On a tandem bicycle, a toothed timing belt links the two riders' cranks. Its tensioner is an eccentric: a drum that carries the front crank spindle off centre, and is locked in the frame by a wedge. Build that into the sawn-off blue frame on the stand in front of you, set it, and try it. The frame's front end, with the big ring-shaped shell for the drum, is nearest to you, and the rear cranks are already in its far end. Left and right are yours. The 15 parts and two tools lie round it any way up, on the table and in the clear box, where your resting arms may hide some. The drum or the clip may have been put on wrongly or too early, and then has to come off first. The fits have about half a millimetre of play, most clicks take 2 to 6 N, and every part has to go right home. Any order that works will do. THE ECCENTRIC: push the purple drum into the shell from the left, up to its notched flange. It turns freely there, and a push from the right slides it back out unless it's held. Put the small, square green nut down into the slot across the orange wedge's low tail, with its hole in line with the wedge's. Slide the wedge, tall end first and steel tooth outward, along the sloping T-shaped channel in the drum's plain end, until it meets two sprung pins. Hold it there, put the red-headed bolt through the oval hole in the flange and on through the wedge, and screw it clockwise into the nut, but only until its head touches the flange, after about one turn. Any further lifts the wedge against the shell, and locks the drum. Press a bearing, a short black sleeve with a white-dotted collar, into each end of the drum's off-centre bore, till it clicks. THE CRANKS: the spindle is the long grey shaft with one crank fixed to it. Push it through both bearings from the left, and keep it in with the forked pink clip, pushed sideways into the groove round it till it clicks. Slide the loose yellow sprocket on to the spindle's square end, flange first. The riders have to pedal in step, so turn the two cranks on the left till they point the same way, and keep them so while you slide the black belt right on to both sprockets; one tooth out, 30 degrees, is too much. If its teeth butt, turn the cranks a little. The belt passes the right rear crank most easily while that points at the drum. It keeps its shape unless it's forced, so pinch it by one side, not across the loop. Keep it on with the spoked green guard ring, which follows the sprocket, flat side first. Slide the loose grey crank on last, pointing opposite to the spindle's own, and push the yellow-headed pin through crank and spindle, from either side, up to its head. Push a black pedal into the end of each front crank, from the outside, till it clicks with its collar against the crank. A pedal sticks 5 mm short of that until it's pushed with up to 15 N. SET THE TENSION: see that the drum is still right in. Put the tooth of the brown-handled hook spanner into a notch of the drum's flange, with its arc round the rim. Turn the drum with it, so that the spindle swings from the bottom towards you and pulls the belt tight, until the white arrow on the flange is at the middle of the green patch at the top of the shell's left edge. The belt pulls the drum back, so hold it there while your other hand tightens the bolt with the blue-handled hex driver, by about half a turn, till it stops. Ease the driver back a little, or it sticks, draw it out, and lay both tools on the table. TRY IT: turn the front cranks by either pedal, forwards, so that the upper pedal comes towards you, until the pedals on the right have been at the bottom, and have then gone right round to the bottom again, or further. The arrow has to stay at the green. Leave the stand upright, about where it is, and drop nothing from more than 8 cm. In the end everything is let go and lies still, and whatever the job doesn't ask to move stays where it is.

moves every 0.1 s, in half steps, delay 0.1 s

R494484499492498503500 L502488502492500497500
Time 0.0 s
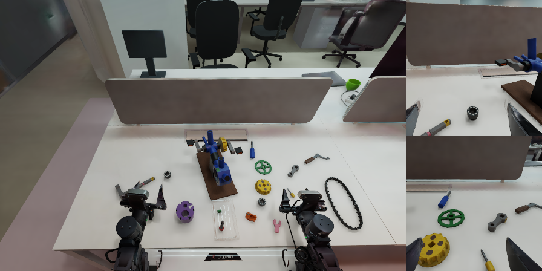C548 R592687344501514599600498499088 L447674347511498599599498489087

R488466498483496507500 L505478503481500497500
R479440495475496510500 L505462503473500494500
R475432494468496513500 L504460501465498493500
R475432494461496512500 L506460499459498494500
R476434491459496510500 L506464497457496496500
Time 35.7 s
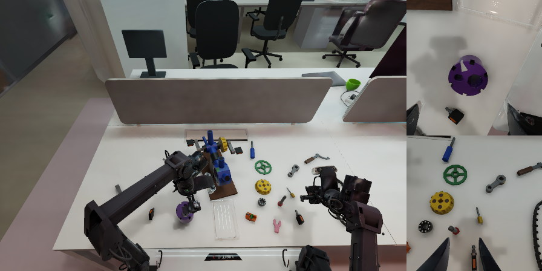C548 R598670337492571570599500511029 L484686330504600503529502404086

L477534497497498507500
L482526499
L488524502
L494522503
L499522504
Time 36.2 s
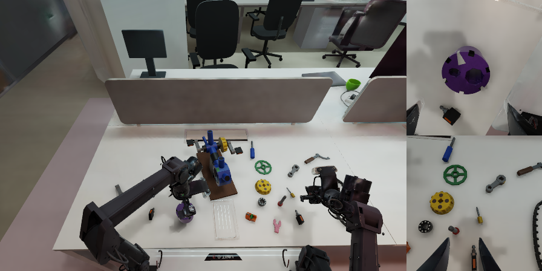C548 R598670337492571570599500511029 L479692328501600501530501405086

L499520504
L499520504
L499518504
L499516504
L499510504
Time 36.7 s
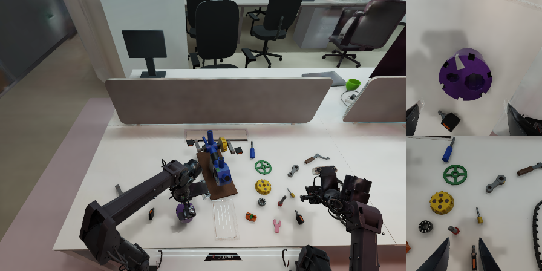C548 R598670337492571570599500511029 L479696328502600502530501405086

L499506504
L498504502
L496504503
L496504503
L498504502
hold
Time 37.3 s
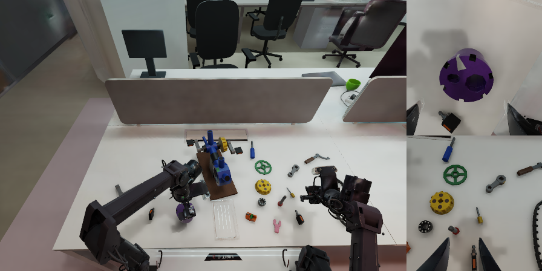C548 R598670337492571570599500511029 L479697329501600502530501405086

hold
hold
L502518502498498500500
L502532502
L502538502
L504526501
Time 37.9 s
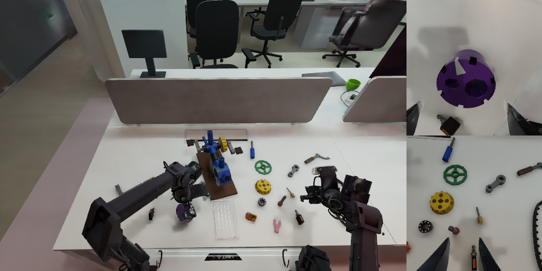C548 R598670337492571570599500511029 L479701329500600501531501405086

L504520501
L502518500
L502518500
L502516500
L502516500
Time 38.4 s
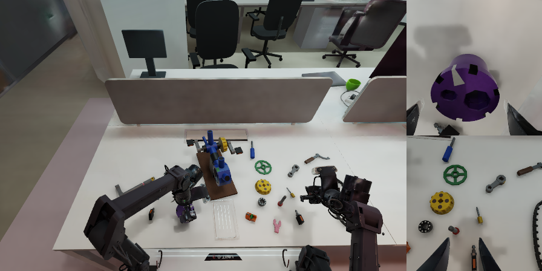C548 R598670337492571570599500511029 L479706329500600501531501405086

L502516500
L502512500
L502506500
hold
L500502498500500500460
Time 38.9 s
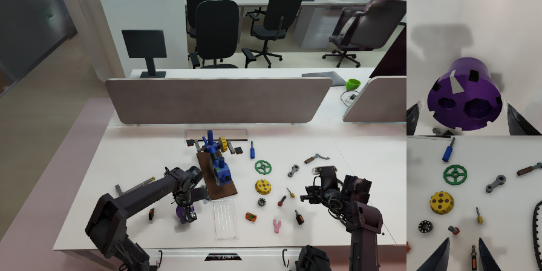C548 R598670337492571570599500511029 L479708329500600501531501405086

L500502498500500500460
L500500498500500500460
L500500500500500500460
L500500500500500500460
hold
